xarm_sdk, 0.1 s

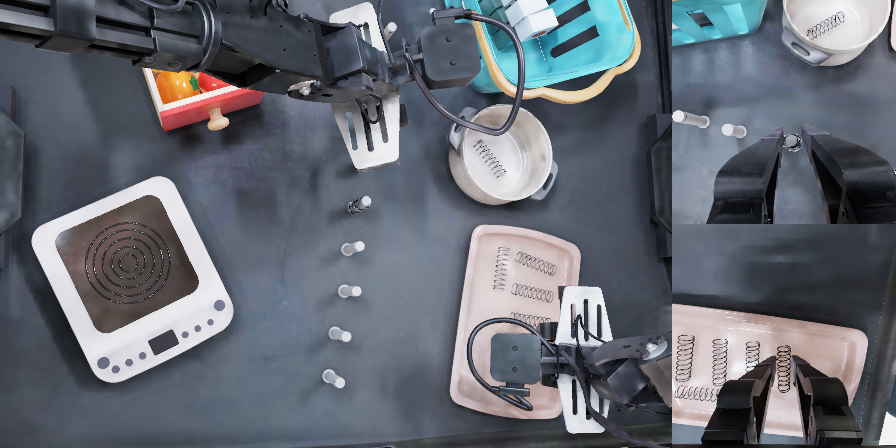R -201 -203 19, 1 -1 -100, -100 6 -1, 14. L 67 -9 83, 8 -61 -79, -99 -14 1, 12. Camera -120 202 715, 10 -22 -97, -3 -97 22
right.set_servo_cartesian([-201.4, -202.8, 19.0, -179.6, -0.6, -93.6])
right.set_gripper_position(200)
left.set_servo_cartesian([67.5, -9.5, 83.5, 179.6, -38.0, -81.6])
left.set_gripper_position(175)

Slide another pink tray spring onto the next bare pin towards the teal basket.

right.set_gripper_position(0)
left.set_servo_cartesian([69.4, -3.4, 59.3, 179.7, -37.3, -81.6])
left.set_gripper_position(0)
